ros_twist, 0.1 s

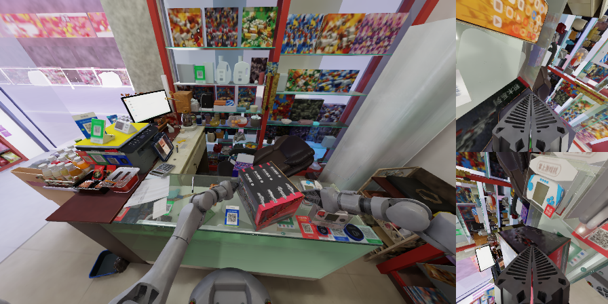R 480 -364 172, 65 44 -62, -61 -19 -77, 0. L 609 -36 85, 69 -52 -50, 67 22 70, 0. Base. Camera 63 23 743, 81 0 -58, 0 -100 1

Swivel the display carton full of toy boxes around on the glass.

right_twist: {linear: {x: -0.040, y: 0.012, z: -0.010}, angular: {x: 0.07, y: 0.03, z: -0.15}}
right_gripper: {position: 0.000}
left_twist: {linear: {x: 0.041, y: -0.024, z: 0.000}, angular: {x: 0.00, y: -0.01, z: -0.25}}
left_gripper: {position: 0.000}
cmd_vel: {linear: {x: 0.000, y: 0.000}, angular: {z: 0.00}}
